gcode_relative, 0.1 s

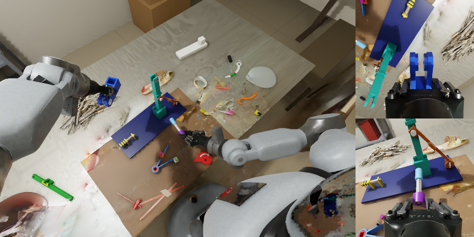R 400 -73 113, 77 26 -59, 10 -95 -28, 28. L 640 121 343, 35 -37 -86, 73 68 0, 42. Camera 138 129 960, 36 -24 -90, -55 -83 0

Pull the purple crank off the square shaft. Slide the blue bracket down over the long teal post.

T1 G91 G1 X-0.3 Y-1.0 Z-0.8 A0.0 B0.0 C0.0 S0.0
T2 G91 G1 X-3.1 Y-6.8 Z4.4 A0.1 B0.2 C-1.4 S0.0
